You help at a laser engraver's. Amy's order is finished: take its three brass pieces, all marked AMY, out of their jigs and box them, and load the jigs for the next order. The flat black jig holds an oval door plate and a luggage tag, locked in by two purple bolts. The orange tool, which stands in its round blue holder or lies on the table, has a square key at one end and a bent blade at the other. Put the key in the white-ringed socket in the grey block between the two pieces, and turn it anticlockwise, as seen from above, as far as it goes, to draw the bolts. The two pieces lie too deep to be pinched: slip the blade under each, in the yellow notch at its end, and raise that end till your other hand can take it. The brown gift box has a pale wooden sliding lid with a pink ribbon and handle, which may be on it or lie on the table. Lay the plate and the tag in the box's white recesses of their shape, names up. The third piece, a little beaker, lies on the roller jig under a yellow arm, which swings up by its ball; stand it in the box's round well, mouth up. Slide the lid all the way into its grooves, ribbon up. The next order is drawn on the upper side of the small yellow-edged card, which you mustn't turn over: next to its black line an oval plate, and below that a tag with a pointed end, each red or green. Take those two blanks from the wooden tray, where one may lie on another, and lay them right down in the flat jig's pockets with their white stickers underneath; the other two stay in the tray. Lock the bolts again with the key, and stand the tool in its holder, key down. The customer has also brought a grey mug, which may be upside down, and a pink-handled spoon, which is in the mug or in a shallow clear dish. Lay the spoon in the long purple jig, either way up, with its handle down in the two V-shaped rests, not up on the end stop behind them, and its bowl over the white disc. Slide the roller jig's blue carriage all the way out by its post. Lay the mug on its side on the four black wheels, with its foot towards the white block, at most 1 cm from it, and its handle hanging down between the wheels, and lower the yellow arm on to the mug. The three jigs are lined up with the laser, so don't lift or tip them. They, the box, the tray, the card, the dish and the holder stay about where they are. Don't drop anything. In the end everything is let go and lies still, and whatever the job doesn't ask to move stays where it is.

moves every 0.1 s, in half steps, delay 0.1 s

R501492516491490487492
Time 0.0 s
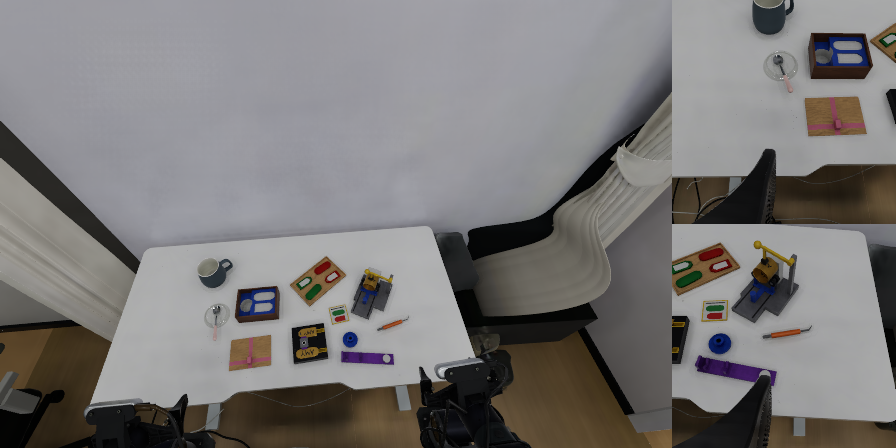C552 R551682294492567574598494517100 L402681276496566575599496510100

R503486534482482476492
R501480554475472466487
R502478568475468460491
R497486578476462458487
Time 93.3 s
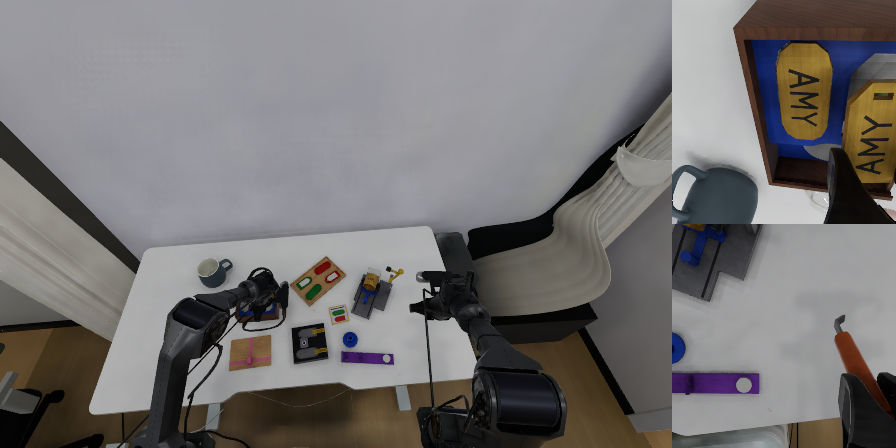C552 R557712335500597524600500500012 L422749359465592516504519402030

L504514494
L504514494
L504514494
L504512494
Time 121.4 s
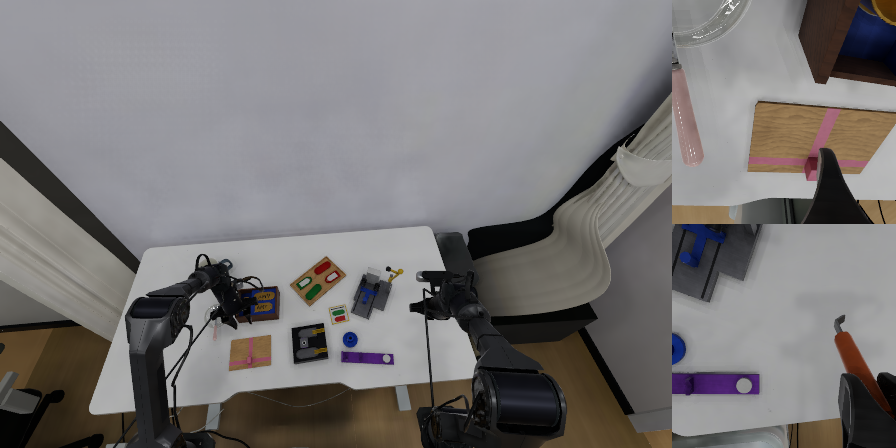C552 R557712335500597525600500500012 L415749340518595473594492533042

L511500463512590501500
L511502465512590501500
L511502465512590501500
L511502467512590503500
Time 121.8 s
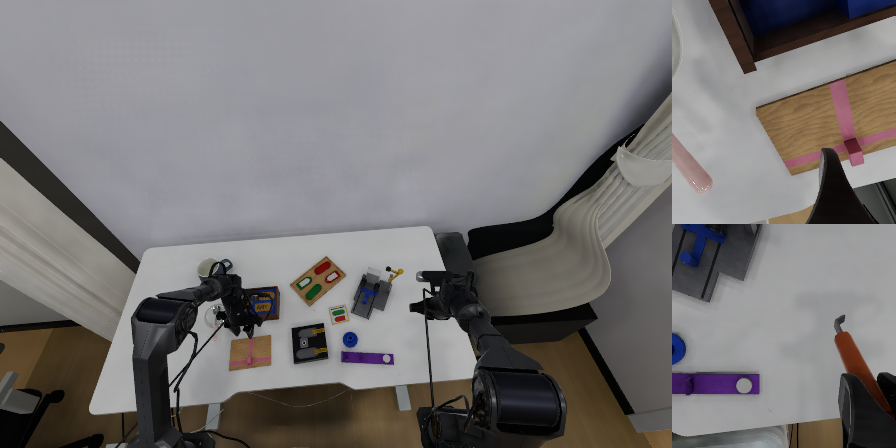C552 R557712335500597525600500500012 L417751331501596472597491475039

L511502467512590503500
L513502469510590501500
L513502469510590501500
L513502467510590501500
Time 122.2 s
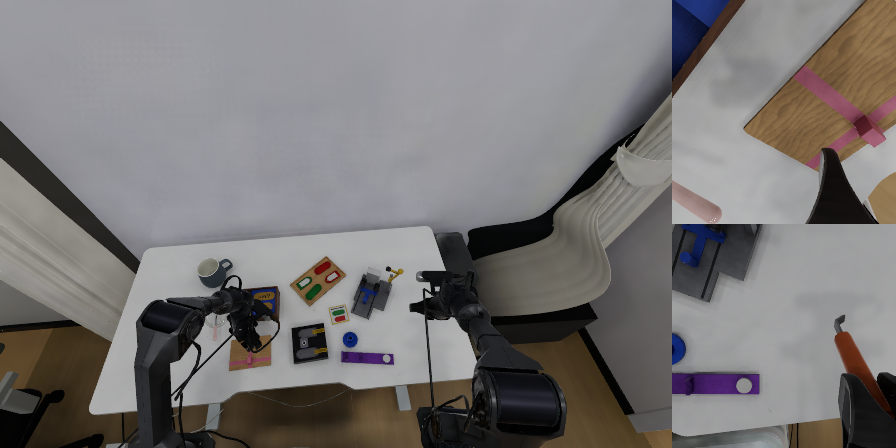C552 R557712335500597525600500500012 L419752324488597479572494431039

L515502469512586501500
L515502471512584501500
L512500481510568499500
L511498487508552499500
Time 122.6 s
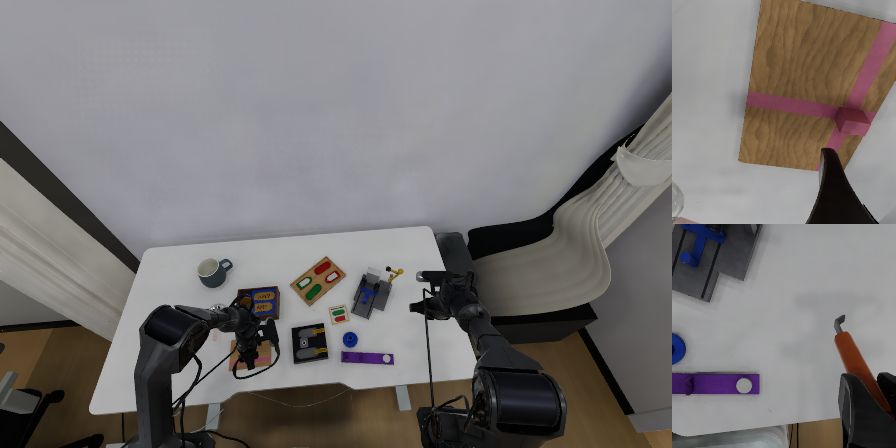C552 R557712335500597525600500500012 L421754318480598491531497405039

L506496497506530499500
L504494502504514500500
L501494506
L502492504
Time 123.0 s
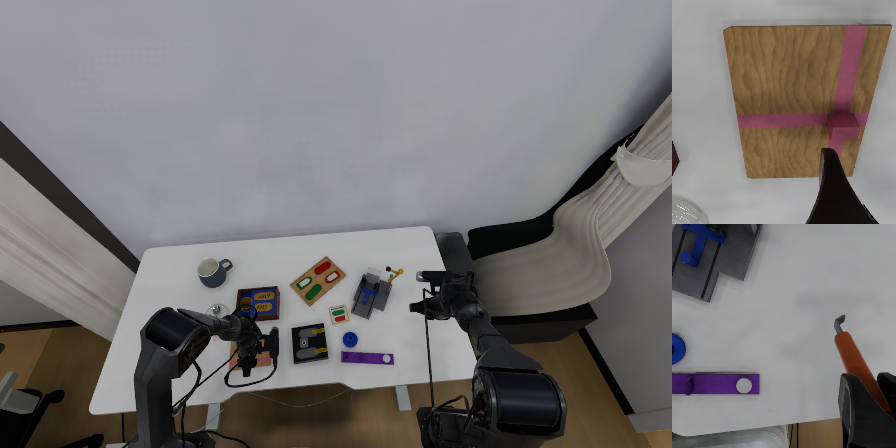C552 R557712335500597525600500500012 L422754316480598496514499401039

L502492504
L502492504
L500494504
L500496502
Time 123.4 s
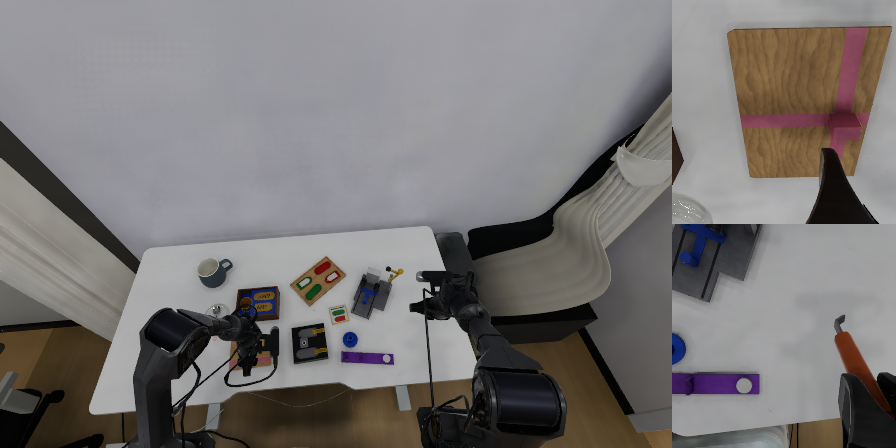C552 R557712335500597525600500500012 L423754317480598497514500401039

hold
hold
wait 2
L492522499
L488544501
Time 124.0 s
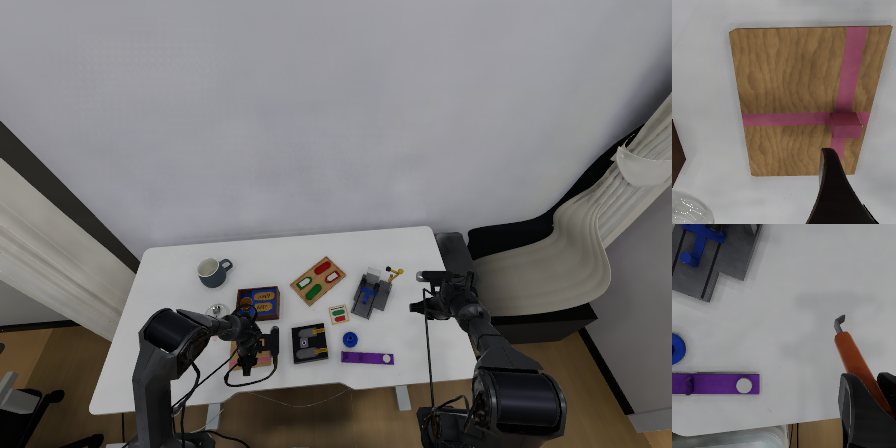C552 R557712335500597525600500500012 L422754317479598497513500401039

L488554501
L490554501
L492546501
L492540499
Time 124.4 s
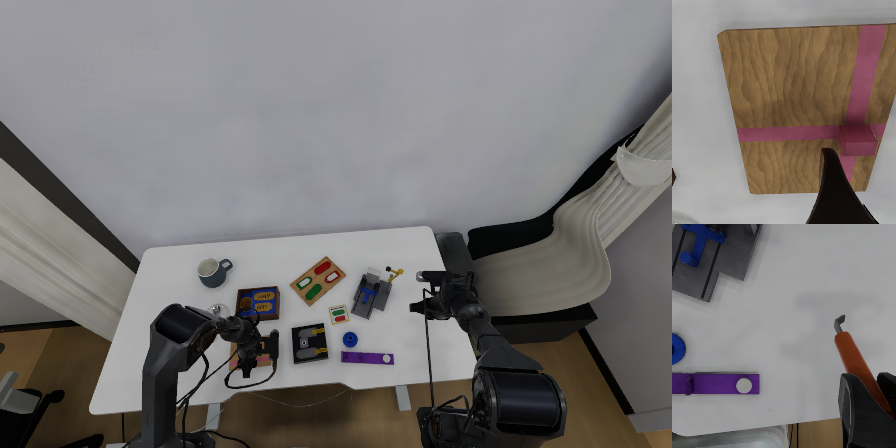C552 R557712335500597525600500500012 L421760317479598498512500401039

L496528502
L500518502
L502512502
L502510502
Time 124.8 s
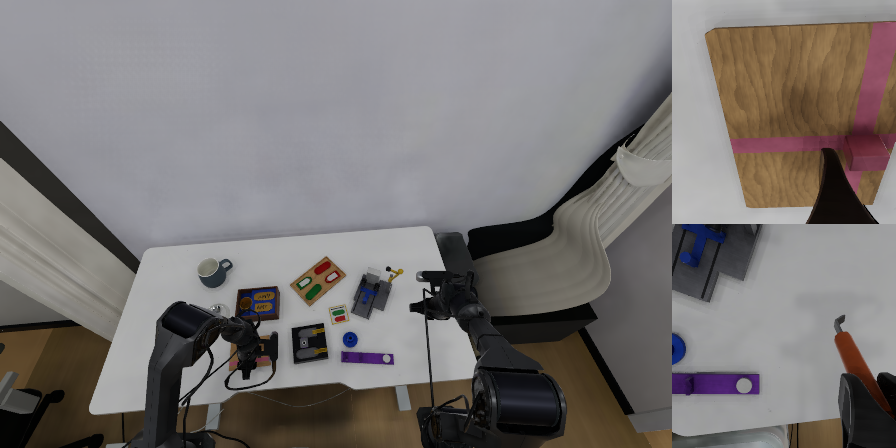C552 R557712335500597525600500500012 L420763317478598498512500401039

L502510502
L502510502
L502508502
L502504502
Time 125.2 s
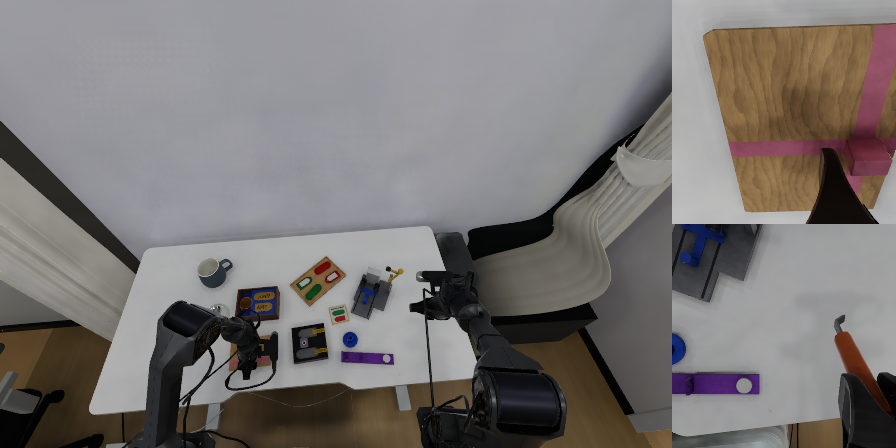C552 R557712335500597525600500500012 L420764317479598497513500401039

hold
hold
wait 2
L500500500500500500461
L500500500500500500461
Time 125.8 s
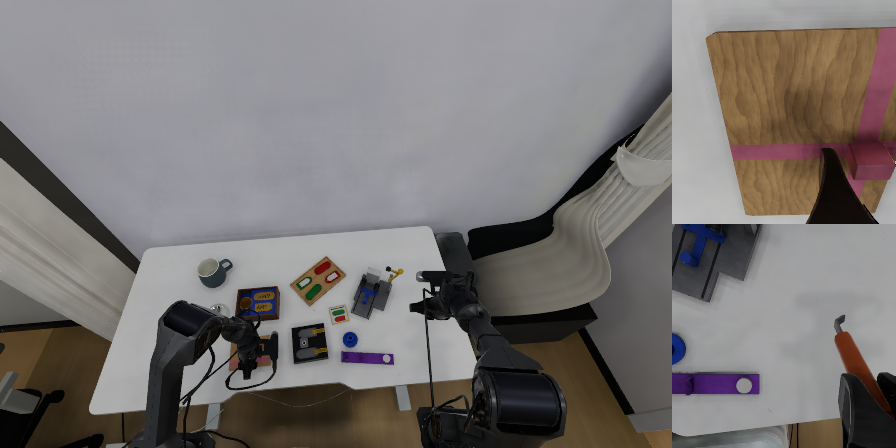C552 R557712335500597525600500500012 L420765317479598497513500401031

L500500500500500500477
L500500500500500500481
L500500500500500500481
L500500500500500500481
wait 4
L500478498
L500454498
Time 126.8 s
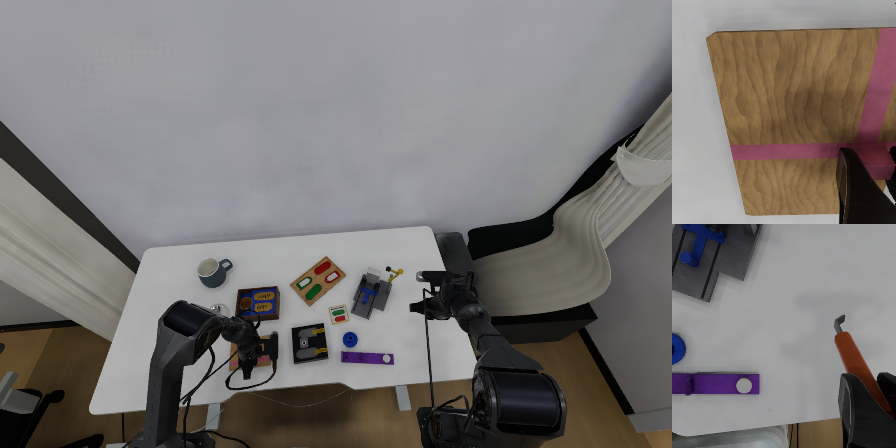C552 R557712335500597525600500500012 L420764317480598497513500401020

L504428518500498500490
L505414533498494502490
L510408553496490502490
L516406570494488499490
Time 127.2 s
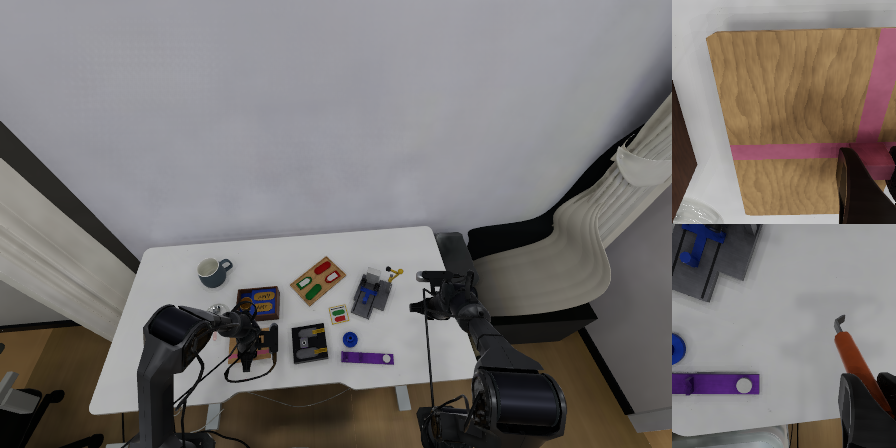C552 R557712335500597525600500500012 L421755322480598498515501401020

L513446553494490499490
L510488529494494499490
L501506506
L499508494
